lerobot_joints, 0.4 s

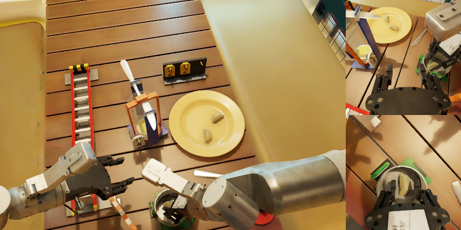R joints 61 29 -90 -124 115 41 -67, 285 49 69, 30 36 -88, 76 -65 -1, 31. L joints 13 74 4 -118 -49 14 -45, 348 150 173, 29 -83 -47, -94 -33 -1, 45. Camera 113 78 809, 49 -9 -87, -18 -98 0
{"right_j1.pos": 61.2, "right_j2.pos": 29.2, "right_j3.pos": -90.1, "right_j4.pos": -124.5, "right_j5.pos": 115.3, "right_j6.pos": 41.1, "right_j7.pos": -66.6, "right_grip.pos": 44, "left_j1.pos": 12.5, "left_j2.pos": 74.0, "left_j3.pos": 3.6, "left_j4.pos": -118.3, "left_j5.pos": -48.6, "left_j6.pos": 14.1, "left_j7.pos": -45.1, "left_grip.pos": 65}

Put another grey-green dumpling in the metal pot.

{"right_j1.pos": 67.4, "right_j2.pos": 34.9, "right_j3.pos": -89.1, "right_j4.pos": -127.0, "right_j5.pos": 120.6, "right_j6.pos": 35.0, "right_j7.pos": -69.0, "right_grip.pos": 43, "left_j1.pos": 12.5, "left_j2.pos": 74.0, "left_j3.pos": 3.6, "left_j4.pos": -118.3, "left_j5.pos": -48.6, "left_j6.pos": 14.1, "left_j7.pos": -45.1, "left_grip.pos": 67}
